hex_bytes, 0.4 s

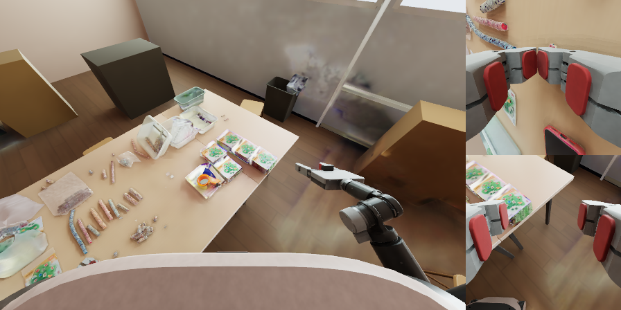R 397 682 456, -1 67 74, 100 1 1, 105. L -724 999 60, -60 71 37, 60 71 -38, 12. Base. Camera 1008, 0 79 61, 100 0 0

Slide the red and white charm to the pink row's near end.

80080080080080080002386279286280E94795FE29800800800
